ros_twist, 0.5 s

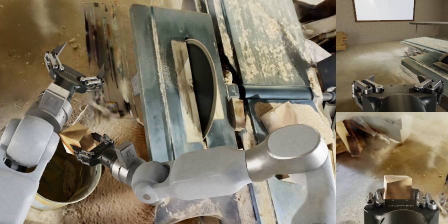R 391 130 -128, 41 57 -71, 79 -61 -3, 61. L 537 205 103, 95 -17 -27, -17 -98 0, 102. Camera 80 244 860, 42 -32 -85, 16 -89 42

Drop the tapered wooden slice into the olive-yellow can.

right_twist: {linear: {x: 0.000, y: 0.001, z: 0.000}, angular: {x: 0.00, y: 0.00, z: 0.02}}
right_gripper: {position: 0.090}
left_twist: {linear: {x: 0.000, y: 0.000, z: 0.000}, angular: {x: 0.00, y: 0.00, z: 0.00}}
left_gripper: {position: 0.102}
